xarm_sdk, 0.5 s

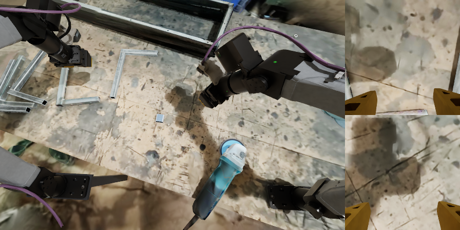R 326 -108 108, 30 31 -90, 74 -67 2, 62. L 428 379 106, 27 5 -96, 7 -100 -3, 51. Camera 64 2 577, 34 3 -94, 4 -100 -2
right.set_servo_cartesian([326.0, -107.7, 107.6, 178.9, -25.9, 48.3])
right.set_gripper_position(568)
left.set_servo_cartesian([427.9, 378.6, 106.2, -178.4, -16.1, 3.8])
left.set_gripper_position(470)

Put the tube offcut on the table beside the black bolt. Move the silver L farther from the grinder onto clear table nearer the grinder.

right.set_servo_cartesian([297.8, -42.5, 112.5, 179.9, -26.9, 62.0])
right.set_gripper_position(569)
left.set_servo_cartesian([398.8, 424.4, 118.6, -179.7, -19.3, 5.4])
left.set_gripper_position(480)
